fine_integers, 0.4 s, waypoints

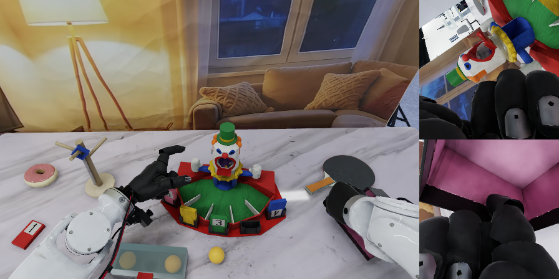R 472 -369 76, 24 -66 -72, -94 -35 0, 0, tips -45 -123 186, -36 -130 188, -50 -116 104, -25 -109 113, -14 -106 107. L 497 60 171, 14 -99 -7, 97 15 -20, 95, tips -61 82 210, -48 201 215, -23 116 122, -2 109 119, 11 106 111. Camera 82 -8 695, 72 1 -69, 0 -100 -1
47238,-36893,7621,21091,-14604,8558,30,-4507,-12301,18580,-3611,-12958,18827,-4978,-11577,10351,-2546,-10867,11276,-1406,-10634,10734,49667,5987,17123,10343,14659,-12163,9500,-6145,8187,21031,-4823,20068,21470,-2331,11627,12169,-239,10930,11911,1125,10599,11123

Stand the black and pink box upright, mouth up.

47614,-37086,8480,22240,-17641,4986,0,-4526,-12311,18580,-3616,-12969,18837,-4978,-11577,10351,-2546,-10868,11276,-1406,-10634,10734,49667,5987,17123,10342,14659,-12163,9500,-6146,8187,21031,-4823,20068,21470,-2331,11627,12169,-239,10930,11911,1125,10599,11122
